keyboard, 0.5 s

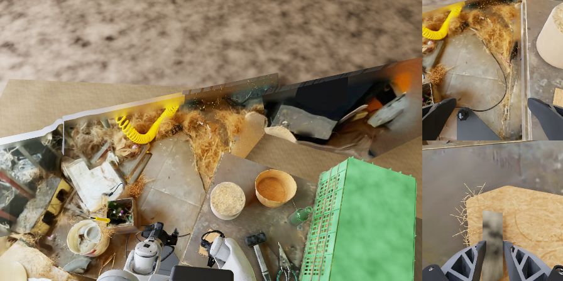R 35 1430 141, -19 98 8, 43 1 91, 21. L -176 1268 220, 17 81 56, 97 -3 -25, 82. Camera 1447, 2 89 46, 100 -2 0

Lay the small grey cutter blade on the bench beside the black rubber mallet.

R> r11 x21
